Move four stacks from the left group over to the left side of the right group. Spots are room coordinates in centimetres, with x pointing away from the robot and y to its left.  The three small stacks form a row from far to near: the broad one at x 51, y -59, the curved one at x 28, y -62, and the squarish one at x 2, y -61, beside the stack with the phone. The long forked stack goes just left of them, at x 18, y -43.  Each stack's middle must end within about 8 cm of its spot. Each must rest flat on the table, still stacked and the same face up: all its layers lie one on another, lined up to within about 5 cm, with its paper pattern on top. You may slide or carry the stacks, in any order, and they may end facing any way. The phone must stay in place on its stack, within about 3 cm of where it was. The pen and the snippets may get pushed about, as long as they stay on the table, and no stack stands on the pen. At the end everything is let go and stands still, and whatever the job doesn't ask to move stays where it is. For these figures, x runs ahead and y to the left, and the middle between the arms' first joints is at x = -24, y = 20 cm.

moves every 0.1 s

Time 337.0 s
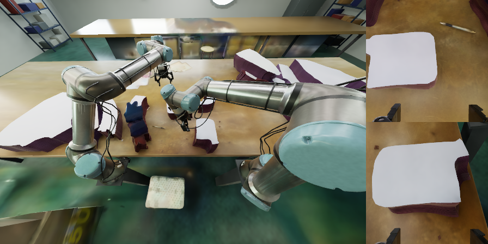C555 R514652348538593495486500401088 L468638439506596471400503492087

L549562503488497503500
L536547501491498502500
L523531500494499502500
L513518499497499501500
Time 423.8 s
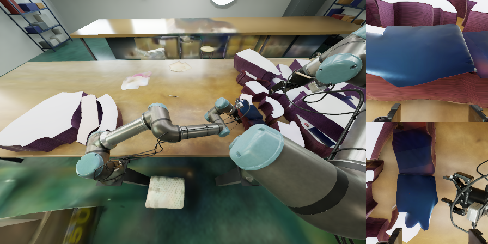C555 R637600371495594533401500483085 L624676384572569510514499401087

R493489505504506501500 L490472500500500506500
R493489505504506501500 L490473500500499506500
R493489505504506501500 L490473500500499506500
R493489505504505501500 L490473500500500505500
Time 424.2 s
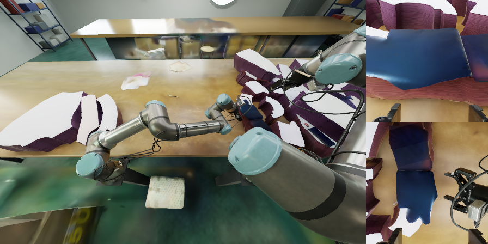C555 R635597372496593536401500488085 L621671384568573510515500401087

R494489504504505500500 L491474499499500505500
R494490504504504500500 L491475499499500505500
R495491503503504500500 L492476499499500504500
R496492503503504500500 L493476500500500504500
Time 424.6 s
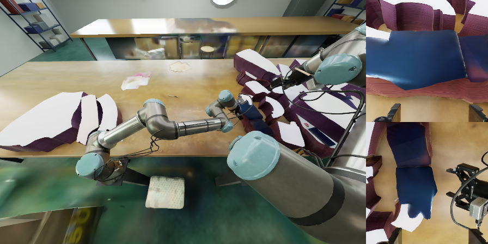C555 R634595373497592540400500492085 L619666384565576509515500401087

R496493503503503501500 L494477500500500503500
R496494503502503501500 L494479500
R497495503502503501500 L495481500500500503500
R497495502502502500500 L495482500
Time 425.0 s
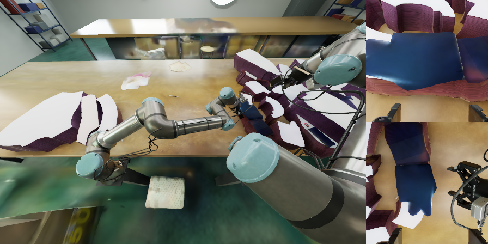C555 R633594373498591541400500495085 L618662384562578509515500401087

R497495502 L495484500
R497495502502502500500 L496485500500500502500
R498496502 L497486500
R498496501 L497487500
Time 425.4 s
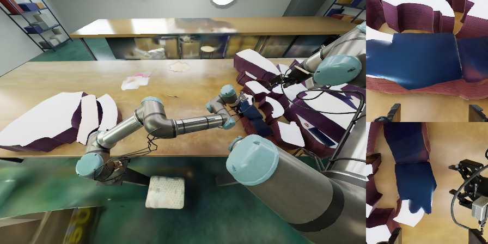C555 R632592374499590543400500496085 L616660384561579509515500401087

R498497501 L497487500500500501500
R498497501501502500500 L498487500
R498497501 L498488500
R499498501 L498489501500500501500
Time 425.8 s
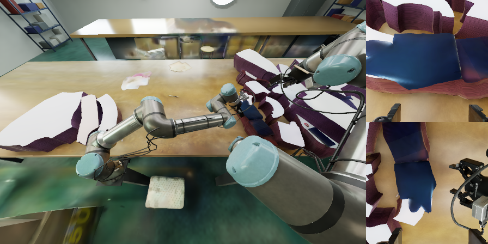C555 R632592374499590543400500497085 L616658384560580509515500401087

L498490501
L498490501
L498490501
L498490501500500501500
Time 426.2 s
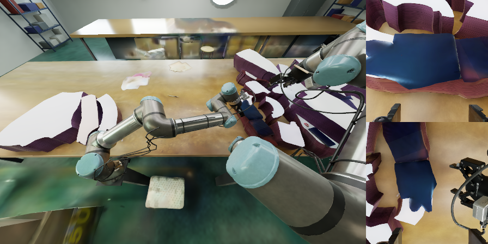C555 R632592374499590544400500498085 L615657383559580509515500401087

L498490501
L498490501
L499490501
L499490501
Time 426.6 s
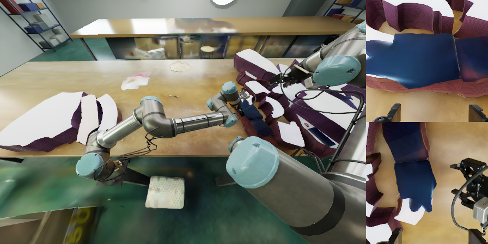C555 R632592374499590544400500498085 L615656383558581508515499401087

L499490501
L498491501501500501500
L498492501
L499492501
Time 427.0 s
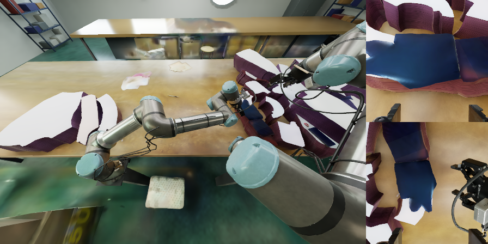C555 R632592374499590544400500498085 L615655383558581509515500401087

L500493500
L500493500
L500494500
L500495500
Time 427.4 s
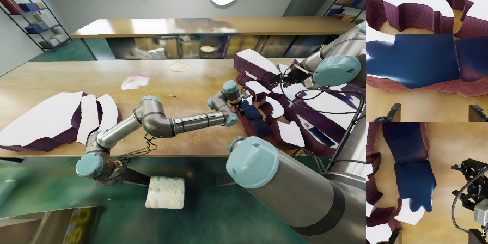C555 R632592374499590544400500498085 L615655383557582509515500401087

L500496500
L500497500
hold
hold
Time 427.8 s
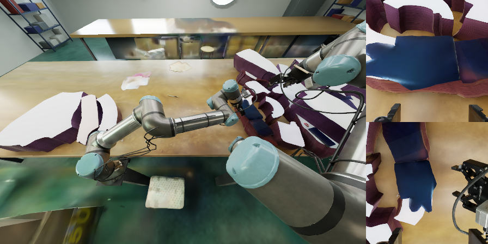C555 R632592374499590544400500498085 L615653383558581509515500401087

hold
L500502500
L500502500
L500502500
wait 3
L497498502
L488489505
L475474510
L457455515
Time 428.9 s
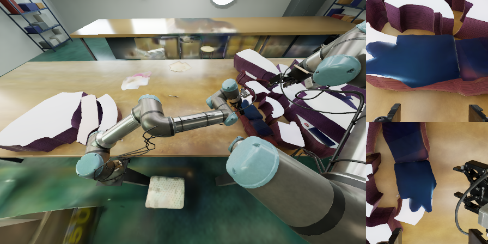C555 R632592374499590544400500498085 L612652384557581509515500401087

L437439519
L416428519
L397421518
L415437513
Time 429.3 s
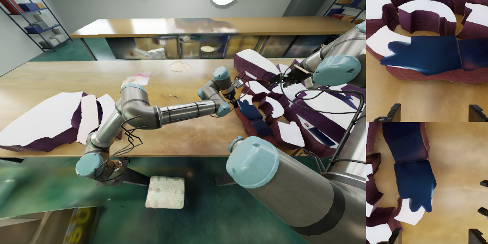C555 R632592374499590544400500498085 L594636389557581509515500401087

L402438509
L390441503
L410454501
L397455497
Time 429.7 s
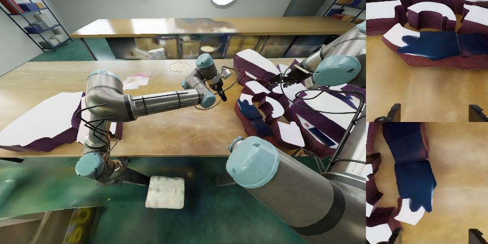C555 R632592374499590544400500498085 L571622391557581509515500401087

L388459491
L378463486
L402472487
L404478484
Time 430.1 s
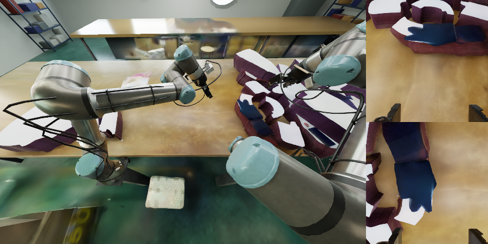C555 R632592374499590544400500498085 L548614389557581509515500401087

L412484483
L420489483
L435492486
L456495490
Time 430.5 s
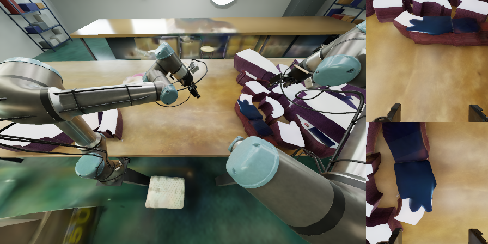C555 R632592374499590544400500498085 L526610385558581509515500401087

L474497494
L486498497
L493499499
L497499500
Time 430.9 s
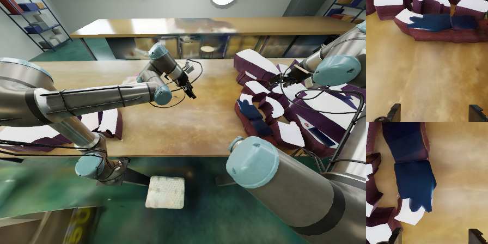C555 R632592374499590544400500498085 L521610384558581509515500401087

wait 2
L502500500
L502500500
L502500500
L502500500
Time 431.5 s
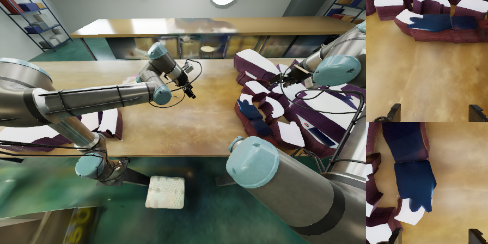C555 R632592374499590544400500498085 L520610384558581509515500401087

L502501500
hold
hold
hold
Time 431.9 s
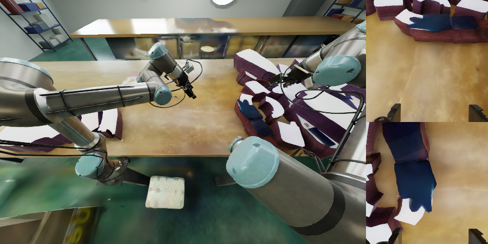C555 R632592374499590544400500498085 L521610384558581509515500401087

hold
hold
hold
hold
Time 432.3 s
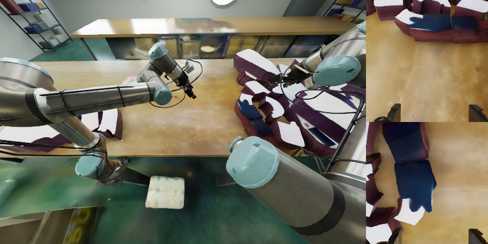C555 R632592374499590544400500498085 L521610384558581509515500401087

hold
hold
hold
hold
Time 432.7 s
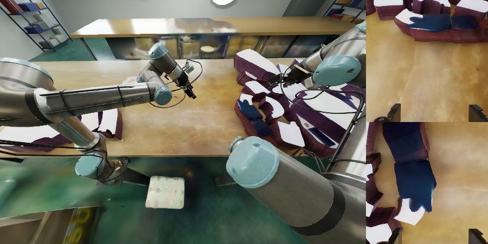C555 R632592374499590544400500498085 L521610384558581509515500401087

hold
hold
hold
hold
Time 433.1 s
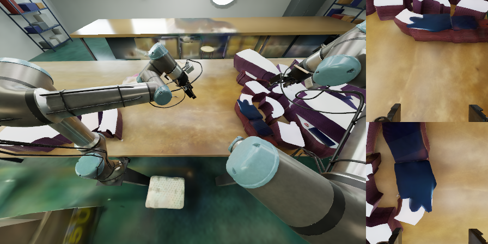C555 R632592374499590544400500498085 L521610384558581509515500401087

done
